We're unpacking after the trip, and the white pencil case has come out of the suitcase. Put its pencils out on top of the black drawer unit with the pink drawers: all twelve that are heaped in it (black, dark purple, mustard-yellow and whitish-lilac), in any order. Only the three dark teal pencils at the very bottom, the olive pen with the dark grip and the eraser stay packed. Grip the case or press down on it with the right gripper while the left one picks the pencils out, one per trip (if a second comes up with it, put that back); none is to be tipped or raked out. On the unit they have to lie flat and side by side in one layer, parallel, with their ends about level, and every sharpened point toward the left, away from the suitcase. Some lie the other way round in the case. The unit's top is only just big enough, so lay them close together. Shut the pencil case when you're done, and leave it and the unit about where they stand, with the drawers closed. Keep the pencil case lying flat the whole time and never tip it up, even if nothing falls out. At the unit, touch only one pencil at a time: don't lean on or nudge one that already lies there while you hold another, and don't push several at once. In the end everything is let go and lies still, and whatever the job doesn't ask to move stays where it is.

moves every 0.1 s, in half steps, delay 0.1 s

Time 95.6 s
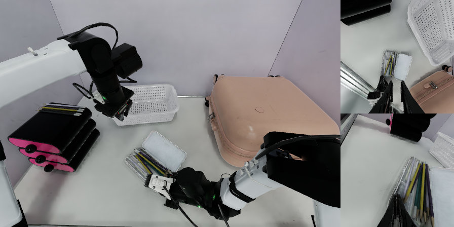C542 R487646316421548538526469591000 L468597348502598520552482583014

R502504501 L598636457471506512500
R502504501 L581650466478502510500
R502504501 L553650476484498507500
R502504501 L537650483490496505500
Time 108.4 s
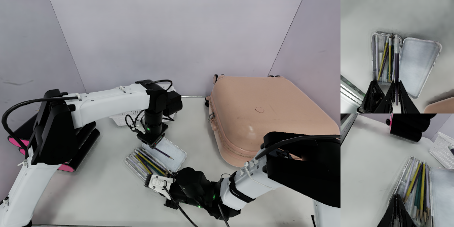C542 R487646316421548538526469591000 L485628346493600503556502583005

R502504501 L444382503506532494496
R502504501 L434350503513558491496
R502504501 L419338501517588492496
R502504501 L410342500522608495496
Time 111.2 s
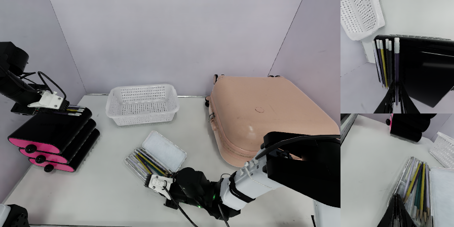C542 R487646316421548538526469591000 L395597359504592539488539409005

R502504501 L508514503
R502504501 L508512503
R502504501 L508512503
R503504499 L507508504
R502504501 L507506507
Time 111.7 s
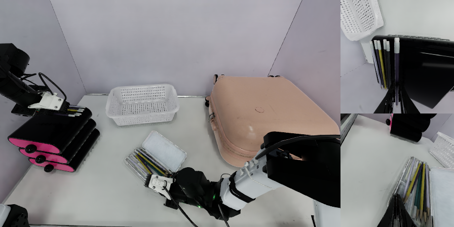C542 R487646316421548538526469591000 L396598358504593537488538408005

R502504501 L507506507
R502504501 L507506507
R502504501 L507504507
R502504501 L507504507
R502504501 L506502509
R502504501 L506500509
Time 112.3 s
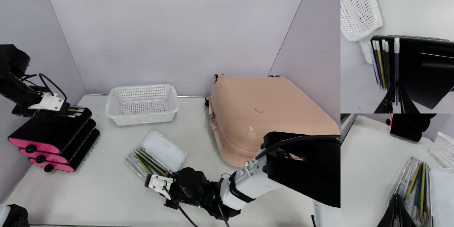C542 R487646316421548538526469591000 L396598358505593537488537408005

R502504501 L506500509
R502504501 L506500509
R502504501 L506508525508502495496
R503504499 L505514541511502493496
R502504501 L503522544510502495496
R502504501 L501526543509502494496
R502504501 L500520533508500495496
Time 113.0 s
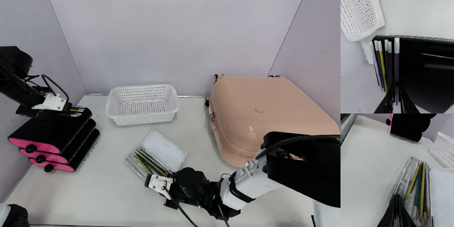C542 R487646316421548538526469591000 L396602362505592539488539409005

R502504501 L500512526508500495496
R502504501 L500504519508500495496
R502504501 L500502514505500496496
R502504501 L500504504501500498514
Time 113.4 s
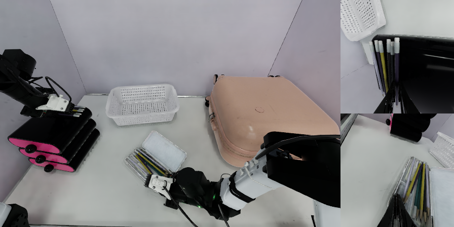C542 R487646316421548538526469591000 L396603364505591540487541409005

R502504501 L498508496496500500509
R502504501 L498508496496500500508
R502504501 L498508496
R502504501 L496498491
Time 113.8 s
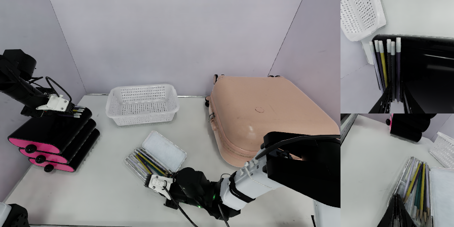C542 R487646316421548538526469591000 L396603364505592540487540409014

R502504501 L497490486
R502504501 L498468477500498500500
R502504501 L499446468
R502504501 L522422457500482493500
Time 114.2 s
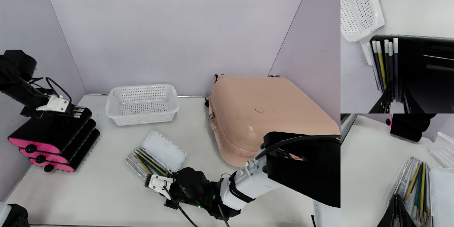C542 R487646316421548538526469591000 L396603362506593537487538408014

R502504501 L548398454501466487500
R502504501 L587402455498436477500
R502504501 L620422452491412466500
R502504501 L633452449483384456500
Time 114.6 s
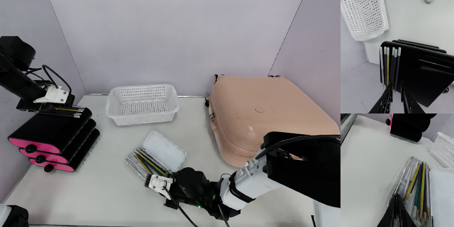C542 R487646316421548538526469591000 L407591358506592538504538407014

R502504501 L630470451476364452500
R502504501 L626490457473344450500
R502504501 L634502459468330449500
R502504501 L645514457467316451500
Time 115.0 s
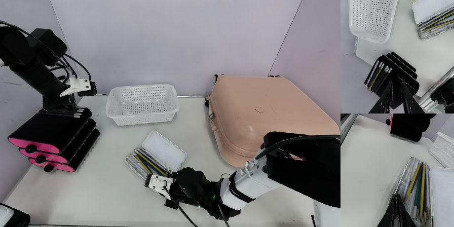C542 R487646316421548538526469591000 L425589352506595530552523418014

R502504501 L660520452467302451500
R502504501 L665536448467290455500
R502504501 L672554445464280459500
R502504501 L667582444466274464500
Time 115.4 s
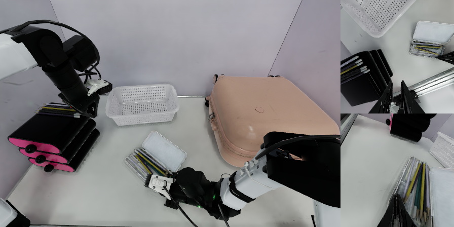C542 R487646316421548538526469591000 L442592347505598520590505456014

R502504501 L664608445464270470500
R502504501 L651636448467274477500
R502504501 L639660452470278484500
R502504501 L619682461477310488500
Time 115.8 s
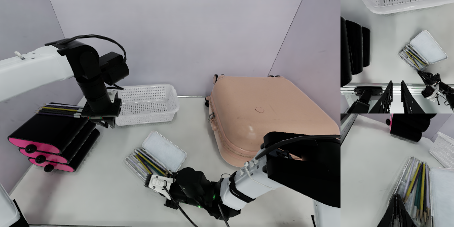C542 R487646316421548538526469591000 L455602342500600510599498516014

R502504501 L600704468481342493500
R502504501 L575706474486378496500
R502504501 L554684489493416496500
R502504501 L539624510505448492500
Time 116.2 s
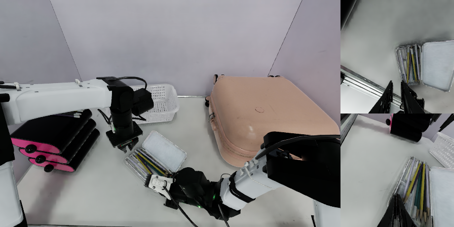C542 R487646316421548538526469591000 L464632335492600496575509565014

R502504501 L533574523510470488500
R502504501 L525546520511482490500
R503504499 L516538512506488494500
R502504501 L507528504502492497500
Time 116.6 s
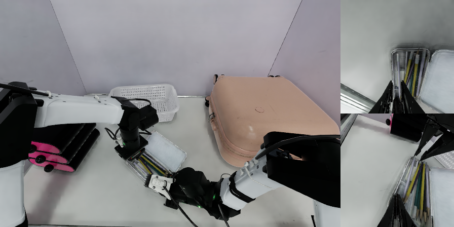C542 R487646316421548538526469591000 L467642337496600500569503573014

R502504501 L503516502501492498500
R502504501 L502508501500494500500
R502504501 L500504500500494500500
R502504501 L499506497
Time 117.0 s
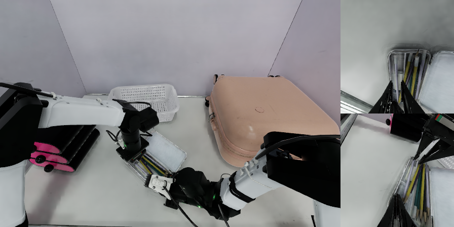C542 R487646316421548538526469591000 L468643338497600500568502573014

R502504501 L499504497
R502504501 L499504497
R502504501 L498504496499494502500
R502504501 L498504496
R502504501 L498504496499494502500
R502504501 L498504496
R503504499 L498504496
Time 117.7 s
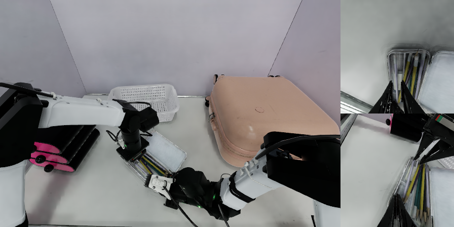C542 R487646316421548538526469591000 L468643338498600501567501574014

R502504501 L498504496
R502504501 L494516499
R502504501 L490528501499496502500
R502504501 L492534502
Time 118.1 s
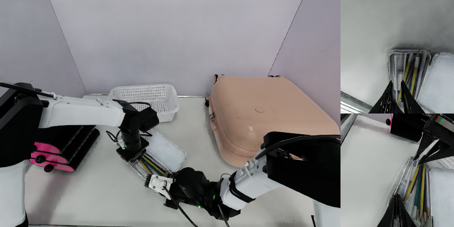C542 R487646316421548538526469591000 L468644337497600500566502575014

R502504501 L495532504
R503504499 L499520509
R502504501 L499510509
R502504501 L501504510
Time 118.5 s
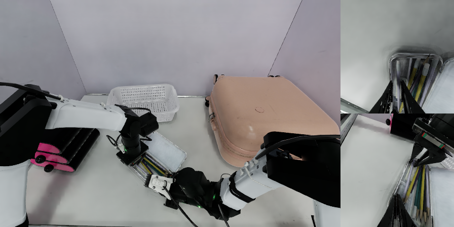C542 R487646316421548538526469591000 L467648337496600499566503575014

R502504501 L503502511
R502504501 L503502511
R502504501 L503502511
R502504501 L503502511
R502504501 L503500511
R502504501 L503500511
R502504501 L503500511
R502504501 L503500511
R502504501 L503500511
R502504501 L503500511
R502504501 L503500511
R502504501 L503500511
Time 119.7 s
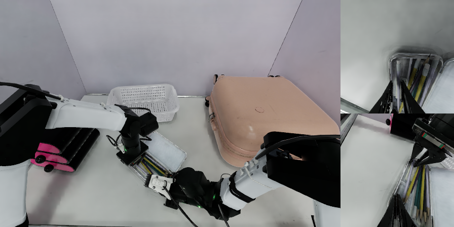C542 R487646316421548538526469591000 L467648337497600499565503576014

R502504501 L503500511
R503504499 L503500511
R502504501 L501500510504500500486
R502504501 L501500510504500500486
R502504501 L497500505502500501494
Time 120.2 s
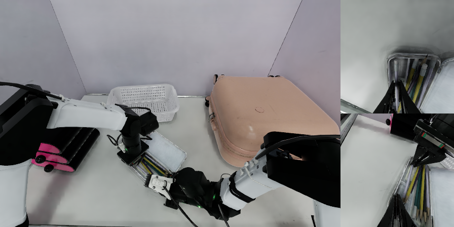C542 R487646316421548538526469591000 L468648338497600499565502576005

R503504499 L496500502
R502504501 L496500502
R502504501 L496500502
R502504501 L496500502
R502504501 L496500502
R502504501 L497488505505500503496
R502504501 L499476509508500505496
R502504501 L494462517511500505496
R502504501 L489452521513500506496
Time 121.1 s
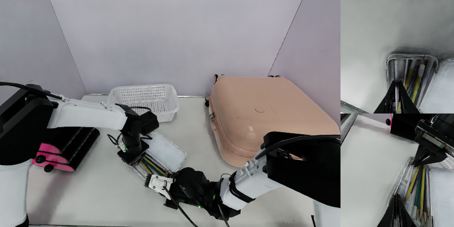C542 R487646316421548538526469591000 L468648340496600502565501576005

R502504501 L480452516508500503496
R502504501 L474454512
R502504501 L473450505
R503504499 L479444499497506498496
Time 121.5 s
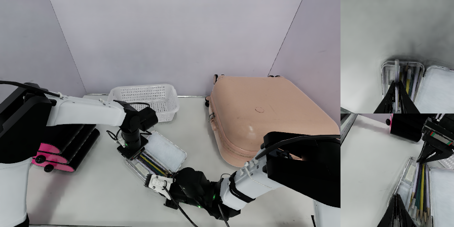C542 R487646316421548538526469591000 L465646345495600506563499578005

R502504501 L489424491494508494496
R502504501 L496406483493508489496
R502504501 L503390473493508489496
R502504501 L509382463494508491496
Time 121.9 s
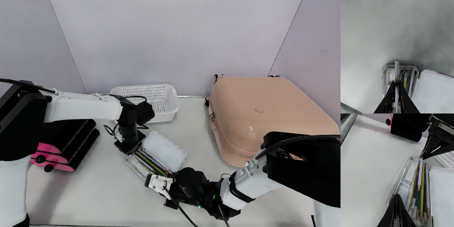C542 R487646316421548538526469591000 L464640348496600505562498578005

R502504501 L517390454493508493496
R502504501 L521404444493508496496
R502504501 L522426436490508496496
R502504501 L525438433492508497496
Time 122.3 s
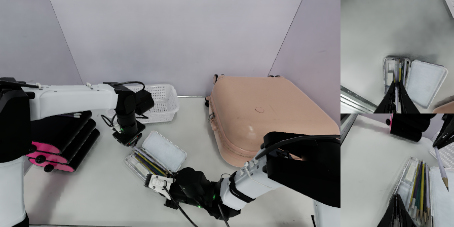C542 R487646316421548538526469591000 L466630347498600506563497577005

R502504501 L519448443493504496496
R502504501 L513452454493502496496
R502504501 L502476459492502497496
R502504501 L501496461490502501496
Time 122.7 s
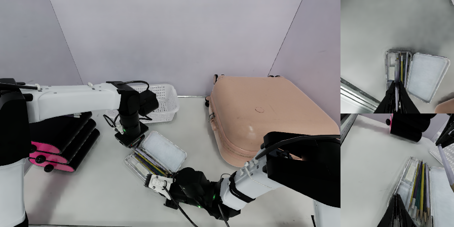C542 R487646316421548538526469591000 L468629344497600505564498576005

R502504501 L501498461490502501496
R503504499 L499498460490502501496
R502504501 L499498460488502500496
R502504501 L498498461490504501496
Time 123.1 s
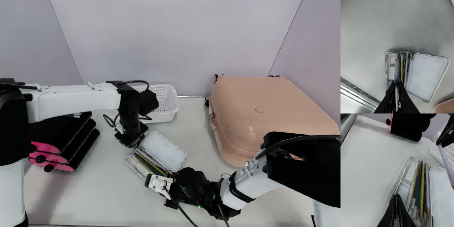C542 R487646316421548538526469591000 L468629344497600505564499577005

R502504501 L499496460490504501496
R502504501 L499496460490504501496
R502504501 L499496460490504501496
R502504501 L498496461490504501496
R502504501 L498496461490504501496
R502504501 L498496461490504501496
R502504501 L498496461490504501496
R502504501 L499496460490504501496
R502504501 L499494464491502499496
R502504501 L501490472494502499496
R502504501 L500486481
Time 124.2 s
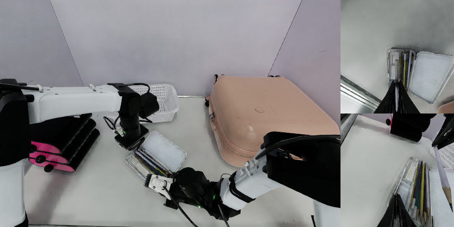C542 R487646316421548538526469591000 L468630342496600502565501576005

R502504501 L498486485
R502504501 L498486485
R502504501 L498486485
R502504501 L498486485
R502504501 L498486485
R502504501 L497484486
R502504501 L497484489
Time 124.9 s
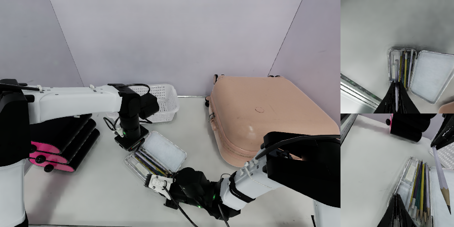C542 R487646316421548538526469591000 L468630341496600500565502576005

R502504501 L498486492
R502504501 L500490496
R503504499 L499494497
R502504501 L499494497
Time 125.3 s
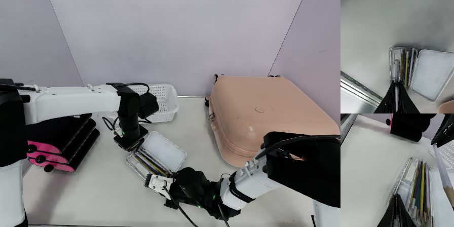C542 R487646316421548538526469591000 L468629340497600500565502576005

R502504501 L498494499
R502504501 L499494497
R502504501 L499494497
R502504501 L498494499
R502504501 L500494500
R503504499 L500494500
R502504501 L498494499
R502504501 L501494498
R502504501 L497480501
R503504499 L494468501502500497496
R502504501 L488440504503502495496
R502504501 L483414508505504492496
R502504501 L474386515511532490496
R502504501 L464372520517558492496
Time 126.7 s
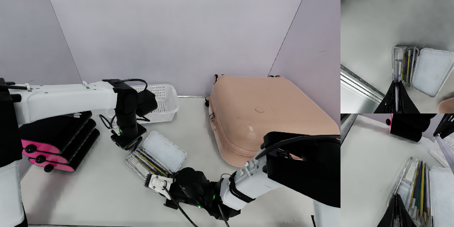C542 R487646316421548538526469591000 L466620339499600502569499573005

R502504501 L450372523521586497496
R502504501 L442376520525606502496
R502504501 L433384524530624509496
R502504501 L425390529534634514496
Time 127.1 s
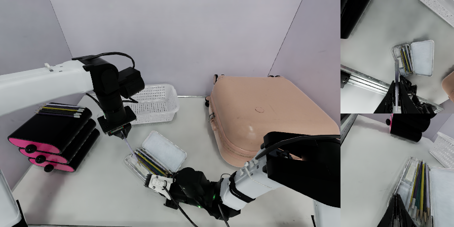C542 R487646316421548538526469591000 L460604340504600509590492543005

R502504501 L413398533537644521496
R502504501 L407406536540650527496
R502504501 L397420537541654535496
R502504501 L389432537543658541496
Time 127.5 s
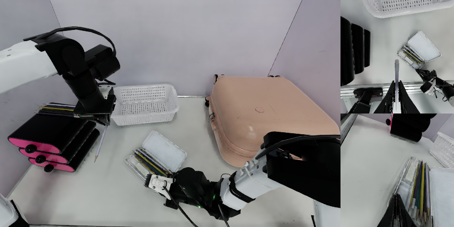C542 R487646316421548538526469591000 L445590343508597521596498474005

R502504501 L382450537544660547496
R502504501 L371466537543662555496
R502504501 L366478541544660558496
R502504501 L365482550544662561496
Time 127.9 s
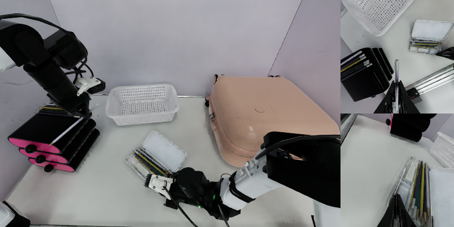C542 R487646316421548538526469591000 L428586344506596529566518427005

R502504501 L367498558543656560496
R502504501 L366512563541652559496
R502504501 L388532569535632550496
R502504501 L409548573529610540496
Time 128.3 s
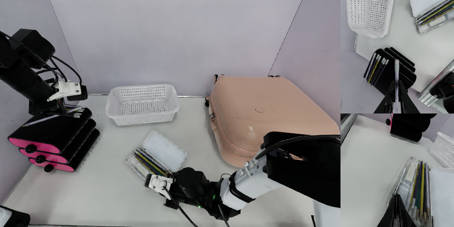C542 R487646316421548538526469591000 L413588347504594534525532409005

R502504501 L437550574524584529496
R502504501 L467544571522558518496
R502504501 L492522566521538508496
R502504501 L499518558515524502496
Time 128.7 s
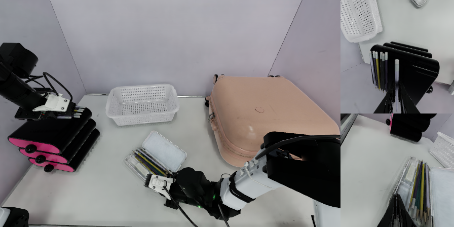C542 R487646316421548538526469591000 L404596352505593537493538408005

R502504501 L496510547512514500496
R502504501 L499508539510510499496
R502504501 L496508526504506500496
R502504501 L493510515500504504496
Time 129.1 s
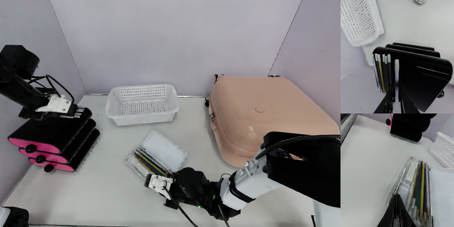C542 R487646316421548538526469591000 L404597354506592539489539409005

R502504501 L493510515
R502504501 L493510515
R502504501 L493508515
R502504501 L493510515
R502504501 L493508515
R502504501 L493508515
R502504501 L493508515
R502504501 L493508515
R502504501 L493508515
R502504501 L493508515
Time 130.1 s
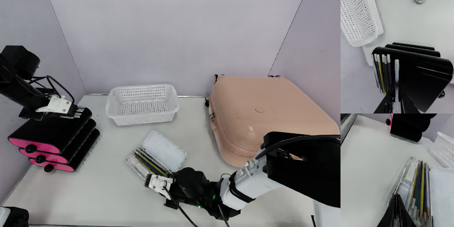C542 R487646316421548538526469591000 L404598354506592538488538408005

R502504501 L494502513
R502504501 L495496511
R502504501 L496494510
R502504501 L496494510
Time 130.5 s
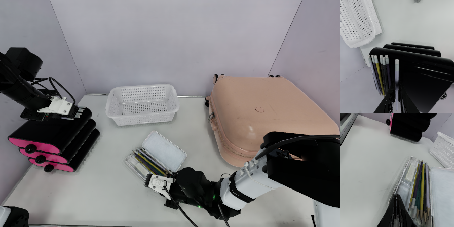C542 R487646316421548538526469591000 L403599355505593537486537408005

R502504501 L496494510
R502504501 L496494510
R502504501 L496494510
R502504501 L496494510
R502504501 L499494509
R502504501 L500494507
R502504501 L500496504
R502504501 L501496503
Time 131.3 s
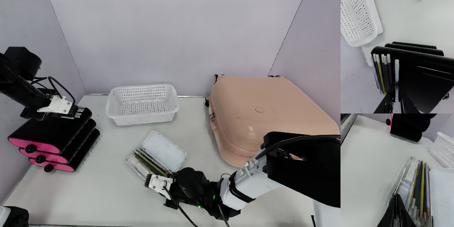C542 R487646316421548538526469591000 L403599356505592538487538409005

R502504501 L501496503
R502504501
R502504501
R502504501
R502504501
R502504501
R502504501
R502504501
R502504501 L500500514505500496496
R502504501 L500504526509502494496
R502504501 L498508529509502494496
R502504501 L501514524506502494496
R502504501 L506516513500504496496
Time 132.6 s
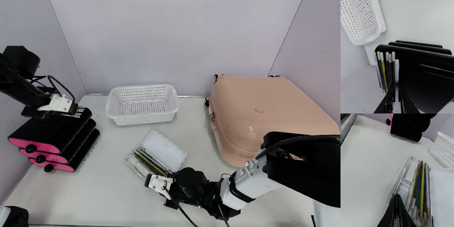C542 R487646316421548538526469591000 L402599359505591542488542410005

R502504501 L507516504499504494496
R502504501 L505518492494502499496
R502504501 L503520483490502501496
R502504501 L503520481490502501496
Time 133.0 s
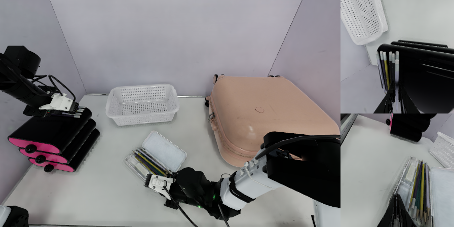C542 R487646316421548538526469591000 L402599361505590543487543411005

R502504501 L504520482490502501496
R502504501 L504520482490502501496
R502504501 L504520482491502499496
R502504501 L504520482491502499496
R502504501 L504520482491502499496
R502504501 L504520482491502499496
R502504501 L504520482491502499496
R502504501 L503516483491502499496
R502504501 L503508488494502499496
R502504501 L504504493
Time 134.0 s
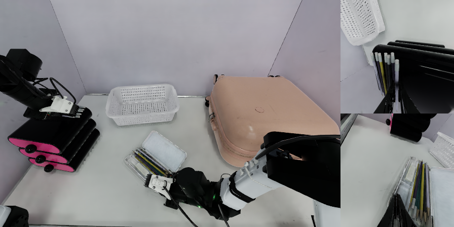C542 R487646316421548538526469591000 L402601359505592540487540409005

R502504501 L503502495
R502504501 L503502495
R502504501 L503502495
R502504501 L503502495
R502504501 L503502495
R502504501 L503502495
R502504501 L505502496
R502504501 L504502498
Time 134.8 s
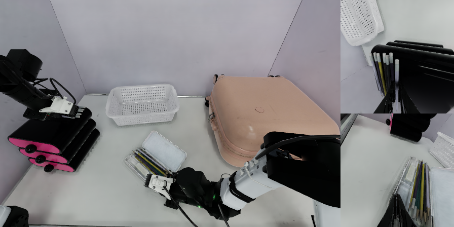C542 R487646316421548538526469591000 L402601359505592539487539409005

R502504501 L504500498
R502504501
R502504501
R502504501
R502504501
R502504501
R502504501
R502504501 L502500508504500498496
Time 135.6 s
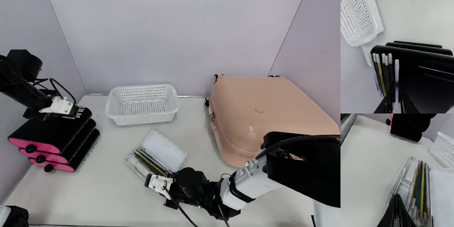C542 R487646316421548538526469591000 L402601358506592539487539409005

R502504501 L504502517508500495496
R502504501 L503506518508500495496
R502504501 L499504521507500497496
R502504501 L496500521508498498496
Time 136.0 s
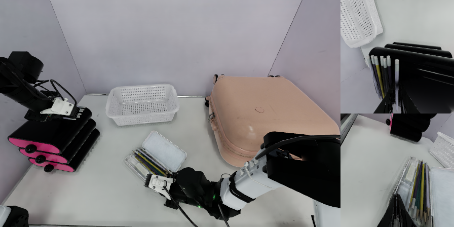C542 R487646316421548538526469591000 L403603358508592538487539409005

R502504501 L494498520507498500496
R502504501 L493500519507498500496
R502504501 L494500517507498500496
R502504501 L491504511502498504514
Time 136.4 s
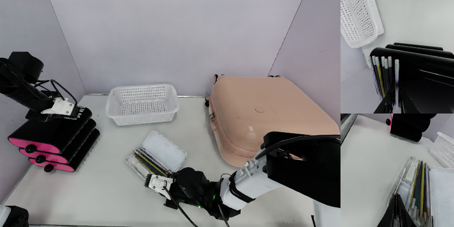C542 R487646316421548538526469591000 L403603359508592539487540409005

R502504501 L489504503499498506509
R502504501 L489504503499498506507
R502504501 L488502504
R502504501 L488494500
